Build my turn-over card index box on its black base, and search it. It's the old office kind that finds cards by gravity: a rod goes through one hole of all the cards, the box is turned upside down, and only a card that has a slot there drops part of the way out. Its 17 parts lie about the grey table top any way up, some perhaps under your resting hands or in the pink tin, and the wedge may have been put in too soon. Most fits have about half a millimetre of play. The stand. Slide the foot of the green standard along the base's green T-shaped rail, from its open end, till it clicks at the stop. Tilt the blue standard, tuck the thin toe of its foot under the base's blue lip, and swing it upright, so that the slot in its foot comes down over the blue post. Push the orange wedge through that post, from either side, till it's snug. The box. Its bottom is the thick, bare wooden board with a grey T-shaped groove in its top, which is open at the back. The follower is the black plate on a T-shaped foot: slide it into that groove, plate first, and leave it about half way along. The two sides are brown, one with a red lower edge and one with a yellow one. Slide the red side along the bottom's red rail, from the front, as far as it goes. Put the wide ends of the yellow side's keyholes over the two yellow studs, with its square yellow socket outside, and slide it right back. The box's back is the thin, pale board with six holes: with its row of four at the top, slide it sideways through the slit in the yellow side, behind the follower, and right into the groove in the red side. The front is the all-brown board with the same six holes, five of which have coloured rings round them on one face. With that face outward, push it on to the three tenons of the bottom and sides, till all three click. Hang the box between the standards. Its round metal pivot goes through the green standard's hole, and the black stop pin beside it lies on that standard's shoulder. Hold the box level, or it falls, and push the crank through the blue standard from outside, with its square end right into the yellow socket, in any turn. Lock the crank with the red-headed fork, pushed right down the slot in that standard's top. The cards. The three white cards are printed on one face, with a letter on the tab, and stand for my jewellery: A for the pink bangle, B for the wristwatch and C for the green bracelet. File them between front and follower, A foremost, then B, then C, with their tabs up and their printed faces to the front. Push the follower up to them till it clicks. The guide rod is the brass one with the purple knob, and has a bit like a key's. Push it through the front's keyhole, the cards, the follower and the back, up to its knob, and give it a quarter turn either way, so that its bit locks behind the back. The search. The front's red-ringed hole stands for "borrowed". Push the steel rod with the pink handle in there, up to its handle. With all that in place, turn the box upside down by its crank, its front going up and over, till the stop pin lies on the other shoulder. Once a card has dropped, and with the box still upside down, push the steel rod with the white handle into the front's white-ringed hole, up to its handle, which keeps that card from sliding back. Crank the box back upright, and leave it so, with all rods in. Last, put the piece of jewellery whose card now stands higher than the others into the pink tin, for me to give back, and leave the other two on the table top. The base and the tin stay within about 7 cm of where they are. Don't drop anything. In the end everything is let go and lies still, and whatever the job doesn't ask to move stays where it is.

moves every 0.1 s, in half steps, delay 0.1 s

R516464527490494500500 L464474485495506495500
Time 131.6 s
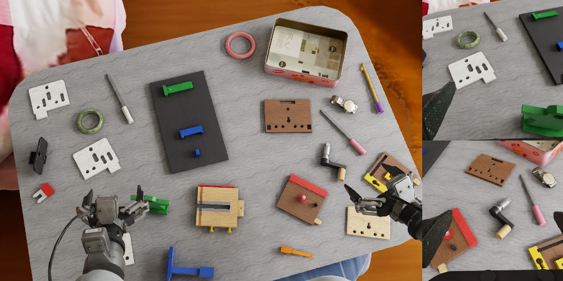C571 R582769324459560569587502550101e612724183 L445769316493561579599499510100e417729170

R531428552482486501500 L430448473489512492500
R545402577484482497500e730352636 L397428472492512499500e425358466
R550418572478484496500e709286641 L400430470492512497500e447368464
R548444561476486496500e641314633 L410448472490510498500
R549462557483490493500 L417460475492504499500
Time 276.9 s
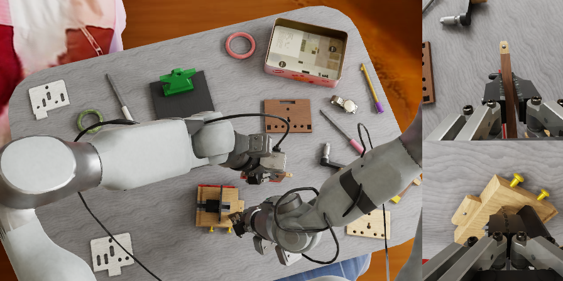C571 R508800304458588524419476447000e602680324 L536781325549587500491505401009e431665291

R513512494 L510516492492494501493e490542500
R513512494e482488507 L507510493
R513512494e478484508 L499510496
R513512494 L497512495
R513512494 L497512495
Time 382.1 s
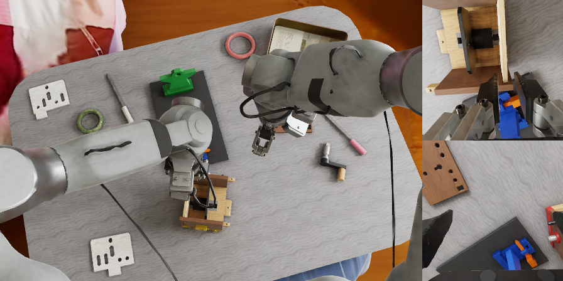C571 R530770346500600500466500406101e574624312 L484778322499600500401499511017e423650283

R528512539500490500500e479502502
R532520550500484500500e477508506
R548524563503484496500
R529516542502490500500
R526524535500488500500
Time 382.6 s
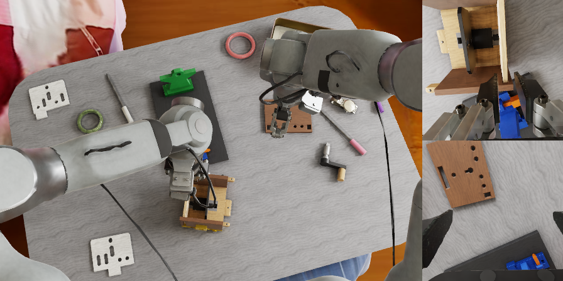C571 R538774358500600500478500402101e573627314 L484778322499600500401499511017e423650283

R529536542500484500500
R538544549500484500500
R527530533500490500500
R519534528500490498500
R514540525500486500500e515542521
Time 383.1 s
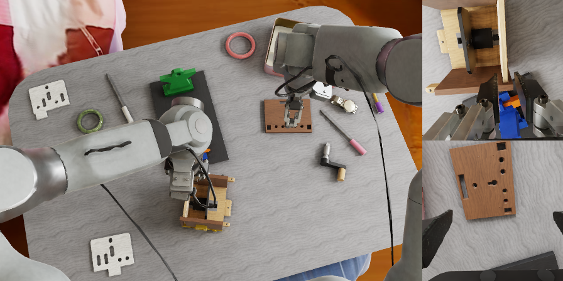C571 R545781366500600500489500401101e573634318 L484778322499600500401499511017e423650283

R519542522500488500500e520544522
R511534518500492502500
R502520511
R501518506500496500500
R501520504
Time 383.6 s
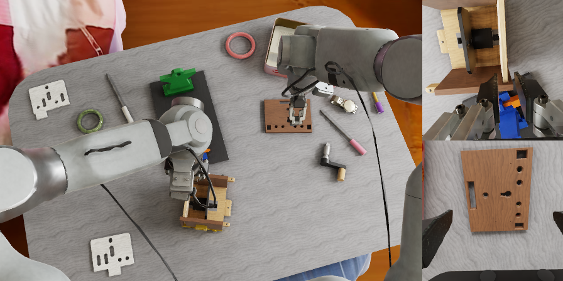C571 R548789371500600500498500400101e575642322 L484778322499600500401499511017e423650283

R502520502e513522508
R501516504e515520507
R497514504500498500500
R500512502
R500512502
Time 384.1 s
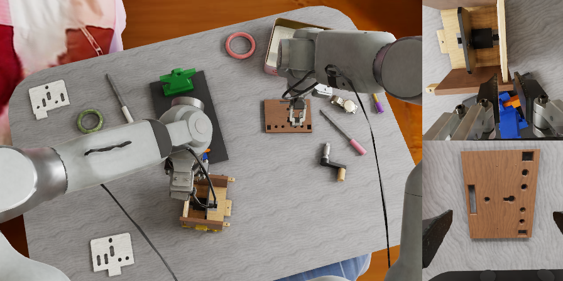C571 R548793371500600500500500400101e576646324 L484778322499600500401499511017e423650283

R499514504
R499510504e511512504
R498504502e512506502
hold
hold
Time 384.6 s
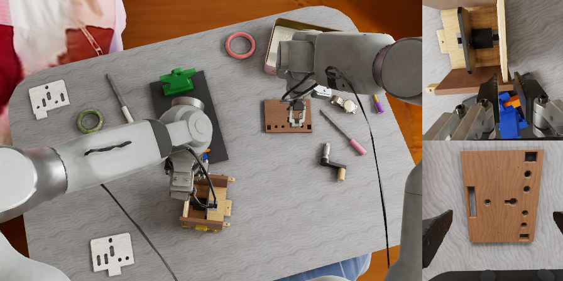C571 R548796372500600500501500400101e577649325 L484778322499600500401499511017e423650283

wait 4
R502518500502498500500
R502532500
R501532494
R498524500
R498520502
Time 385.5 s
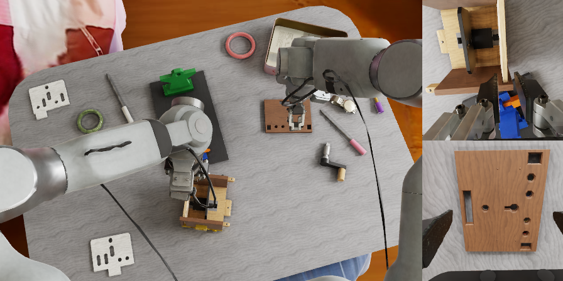C571 R549801371500600501502501400101e577652326 L484778322499600500401499511017e423650283

R498520502
R498516500
R496512501
R496508501e510512502
R496508499e510512502
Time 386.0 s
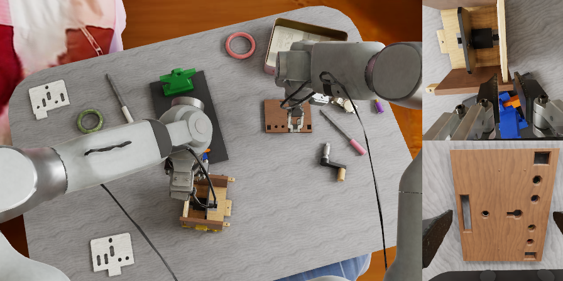C571 R549805372500600501502501400101e576655327 L484778322499600500401499511017e423650283

R498510500
R500512500
R500508502
R498502500
hold
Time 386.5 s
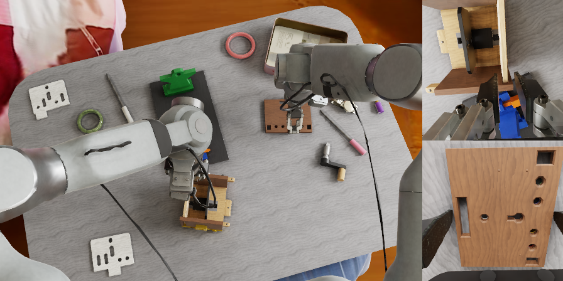C571 R549807372500600501502501400101e577658327 L484778322499600500401499511017e423650283

hold
R498500500500498502460
R498500500500498502460
R500500502500500500460
R502500500500500500460
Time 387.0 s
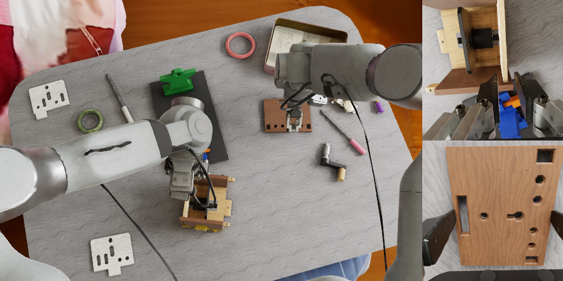C571 R548807372499600501502501400094e578657327 L484778322499600500401499511017e423650283

R500502500500500500460
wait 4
R500480500 L502482511506500487507
R500458500 L506464521514498476507
R485432491503500509490 L506452525517496471505
R471420483505500517490 L512452522516498468500
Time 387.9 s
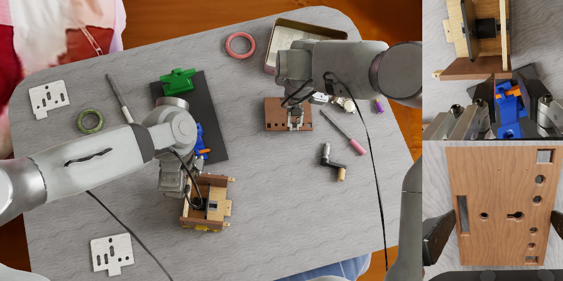C571 R548802371499600501502501400094e579654326 L485773325510599507401509510023e416650277

R457430470506498525490 L509456520515498472500e451494445
R449444465509498530490 L509460520514498476500e462492451
R464464465506498521490 L503470515511498484500
R460464462504498521490 L503472517511498482500
R449456467507498528490 L509466520514500476500
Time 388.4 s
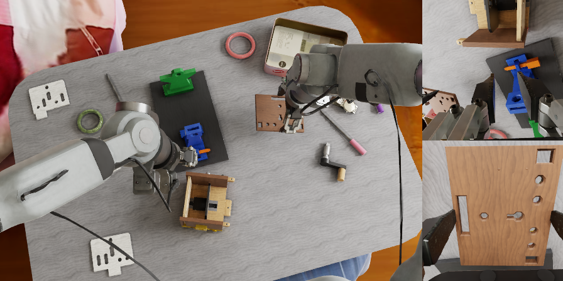C571 R538788365479597508502508400094e594643320 L486764330531593519405529511024e403651264

R461462471506498523490 L505474515510498479500e477500468
R459464466506498523490 L507476516509498481500e484498473
R449458465507498528490 L504470523514498480500
R459466466504498521490 L503474519509498481500
R455468466506498521490 L505478517509498481500
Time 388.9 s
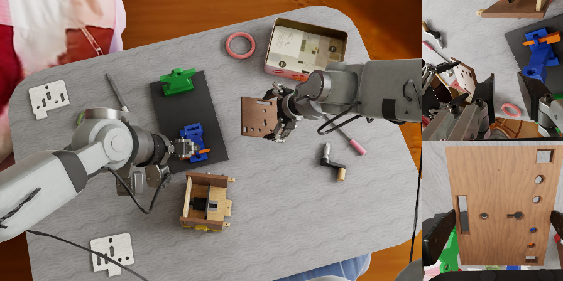C571 R528779359459590513501515401094e606641314 L488756335546584529411544514024e397653255

R445464464509498528490 L507472528512498478500
R456472464504498523490 L504480523509498481500e491506484
R458476464504498521490 L505488527511498482500e495506495
R453476469508498522490 L507492530511498482500
R458482462504496521490 L503496527507498485500
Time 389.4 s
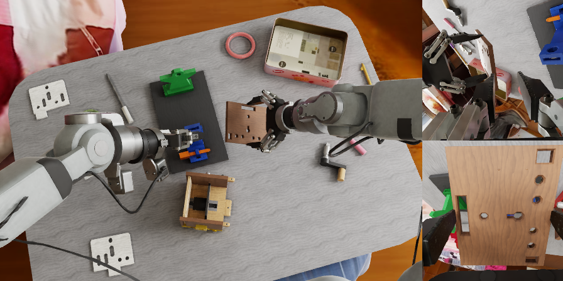C571 R516771352440578519497522403094e614644311 L491750341561569538422559519024e393657251

R472488473502498513490 L503500519504498491500
R479494482502500511490 L505504515503498494500
R475492481502498511490 L510510510
R479496480502498511490 L511510508
R480494486503498509490 L510506510
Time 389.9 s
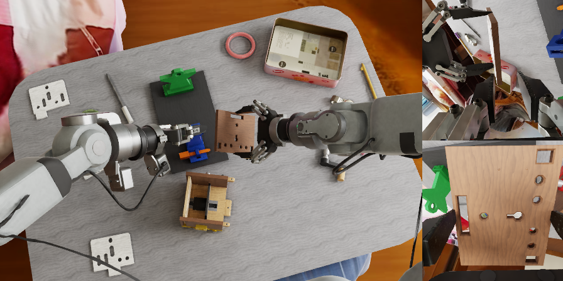C571 R510770347432570520496525403094e617647311 L492751344565565540425563520024e393660252

R486498487501500506490 L507506507
R486494489501500506490 L507506507
R488496488501498506490 L505506507
R487494492501498506490 L507504505502500498500
R489496492501500504490 L507504505
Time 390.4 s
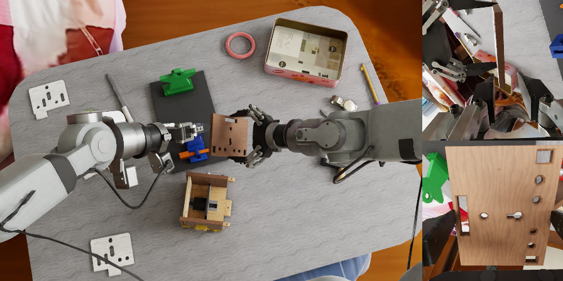C571 R506769344427565521495526404094e618650311 L494752346565565540425563520024e394660254

R491496492 L506506503
R493496493 L504502503
R496496497
R498496498
R498498498
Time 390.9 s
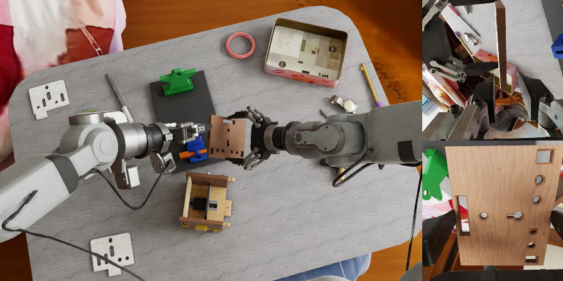C571 R504768343426564522495527404094e618651312 L495753346565564541425563520024e395661255

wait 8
L513512504
L523520508
L520520503
L513516506
L512514510
L513514508
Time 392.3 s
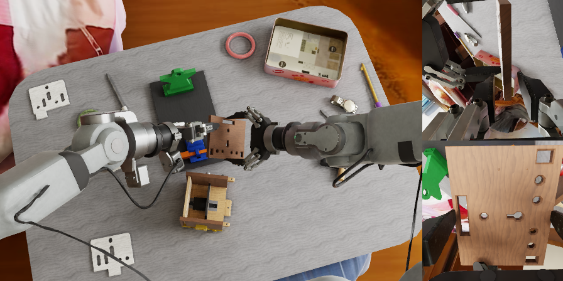C571 R504768343426564522495527404094e618650312 L499756348566563541426564521024e397663259

L509512508
L505510505
L505508505
L507508505
L509510506
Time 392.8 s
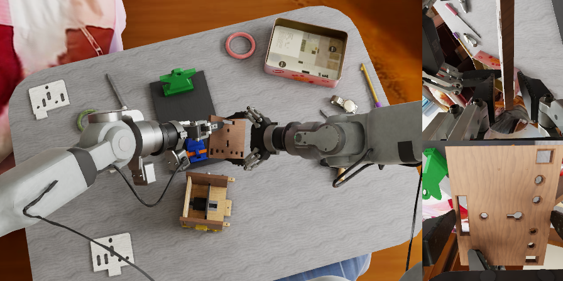C571 R504768343426564522495527404094e618650312 L502759350566563541426564521024e399664263

L506508503
L500504502
hold
hold
hold
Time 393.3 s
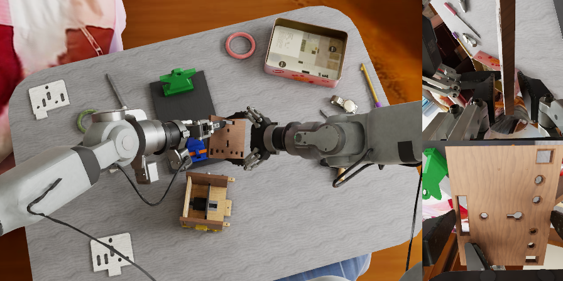C571 R504768343426564522495527404094e618650312 L503760350566563541426564521024e400665264

hold
L500502498500500498476
L500502498500500498476
L498502500500500500486
L500500500500500500493
L500500500500500500493
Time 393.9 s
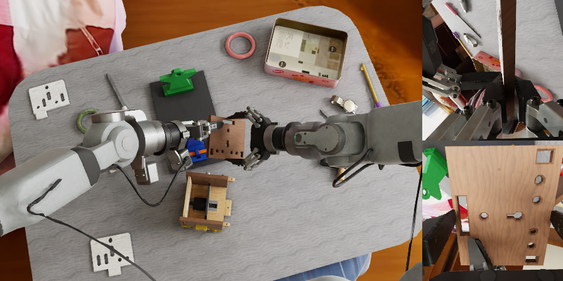C571 R504768343426564522495527404094e618651312 L503760350566563541426564521008e399665264

L498500500500500500493
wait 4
R500500500500500502514
R500500500500500502508
R500500500500500500507
hold
hold
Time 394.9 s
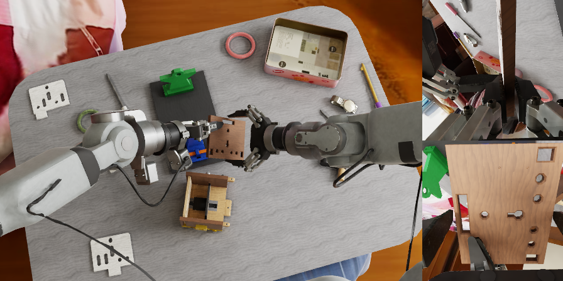C571 R504768343426563522495527404100e618651311 L503760350566563541426564521008e399665264

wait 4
R515488497
R530476493
R538470491
R537468488
R521480494
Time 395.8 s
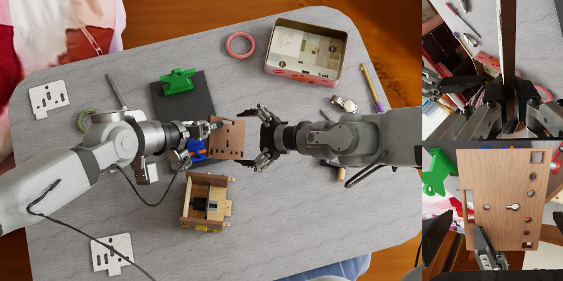C571 R510763342426564522495527404100e624648306 L503760350566563541426564521008e399665264

R507494497
hold
hold
hold
hold
R505496497513498508460 L494500499494490491493
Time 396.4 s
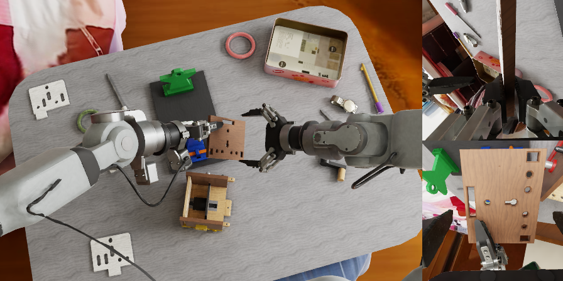C571 R512762341426564522495527404100e627647303 L503760350566563541426564521008e399665264

R507492493524496516460 L488500498487482481493
R513498484523496518460 L487504496486480477493
R513496484525496517460 L491502496486480475493
R513498486527498517465 L489504496484480475493
R511498486525498517478 L489504496484480477493
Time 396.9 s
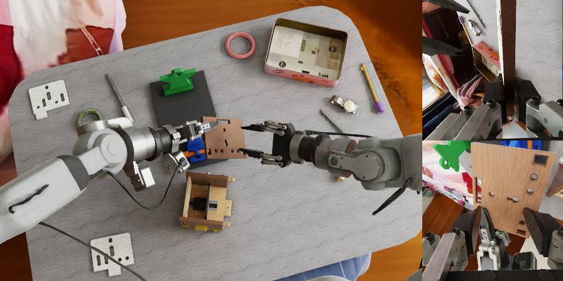C571 R513758340417546532493548413041e634655299 L499760350570556545437577502008e396670259

R513500486526498515491 L486506498484480477493
R514498490528500515500 L489504496486480477493
R516500489527500509500 L488506498486478477493
R519500487526498503500 L491504496484480475493
R519496487527494495500e437454556 L491506494484480475493
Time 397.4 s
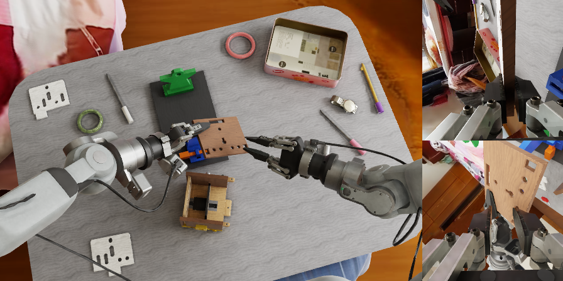C571 R516757337412527539488567427025e637664298 L496762350571549551454587482008e393675254

R523498486529492487500e339402620 L489508496486480477493e495508491
R518500479532488481500 L491508494486480477493e497504493
R521510475530490481500 L489510492483482479493
R502514486514494488500 L491506494487484481493
R487518496503496494500 L497506495492488486493
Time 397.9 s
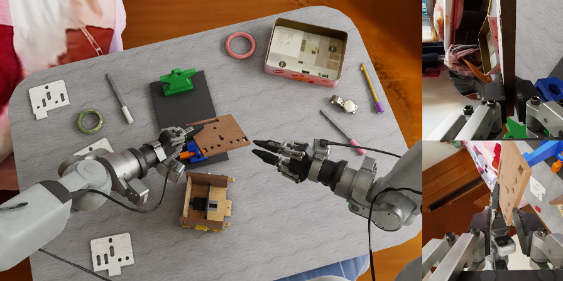C571 R520755334411523540499586449025e604650319 L492763349570541558480590461008e391678251

R482508507 L501502496494492489493e503494507
R484506507 L500500498495494491493e504488511
R487504506 L498500498497496495493
R487504506 L500500498497496495493
R493504505 L498500500492492488493
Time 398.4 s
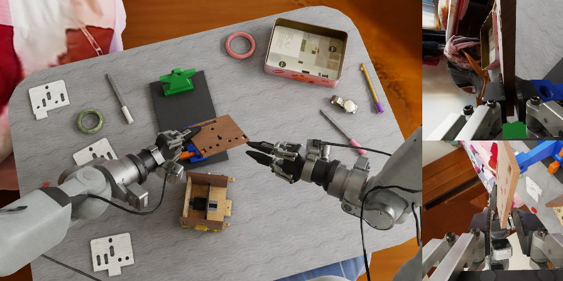C571 R516757334411524539501586450025e599652321 L491764349569538561490589456008e391679251

L494504499489486482493
L494504497491486484493e501498504
L499502496495494493493e503490509
L503500496
L502496500
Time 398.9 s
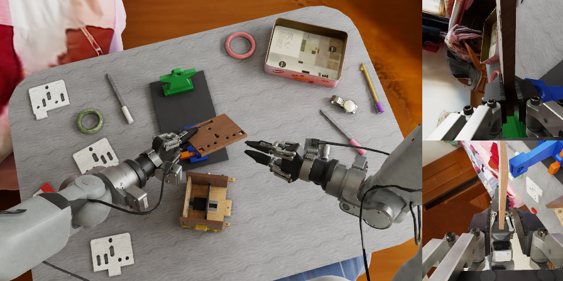C571 R516757335411524539501587450025e599652321 L490766348567536565502586450008e391679251

L502496500
L502496500
L502496500
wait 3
R480504509502500498500
R460510517
R448510517
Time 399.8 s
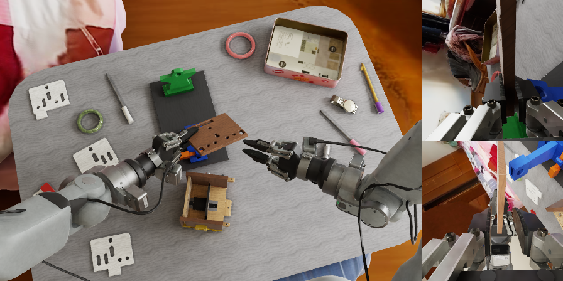C571 R514758336412525540502587451025e597653322 L490765348568536564502587450008e391679251

R454512516
R470506509
R478506508
R478506510
R478504510e474502508
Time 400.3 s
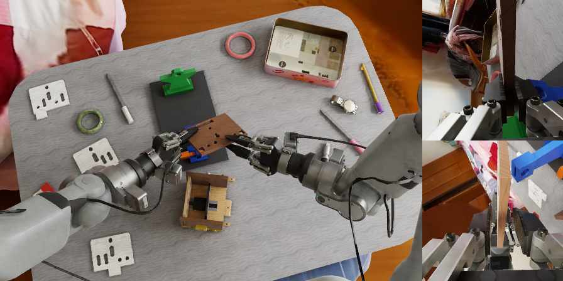C571 R505760339412524540502587451025e592656325 L490765348568536564502587450008e391679251

R482504507e475500506
R487502504
R491502505
R489502504
R489504504
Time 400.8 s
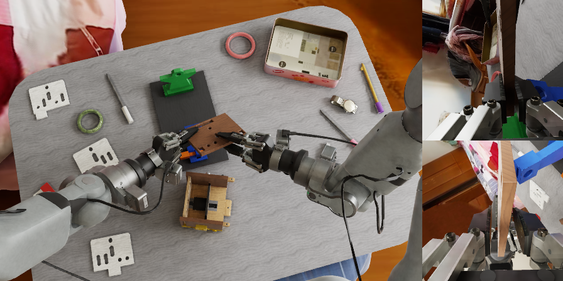C571 R501761341411524540502587451025e588656326 L490765348568536564502587450008e391679251

R489502504
R491502505
R494500501
hold
hold
